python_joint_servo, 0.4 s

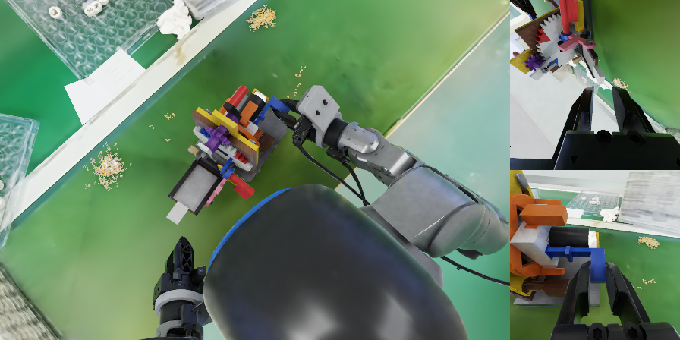R joints 22 -24 2 -23 22 5 7, 232 -186 98, 91 20 -36, 21 -98 1, 16. L joints 14 13 31 -54 51 -72 -63, 169 99 152, 65 -44 -62, -11 75 -65, 22. Camera 91 14 765, 14 -13 -98, -69 -72 0
right.servo_j([0.388, -0.422, 0.040, -0.399, 0.378, 0.080, 0.125])
right.gripper.move(0.016)
left.servo_j([0.249, 0.218, 0.533, -0.934, 0.896, -1.254, -1.099])
left.gripper.move(0.022)

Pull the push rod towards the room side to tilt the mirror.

right.servo_j([0.382, -0.431, 0.002, -0.372, 0.402, 0.082, 0.124])
right.gripper.move(0.000)
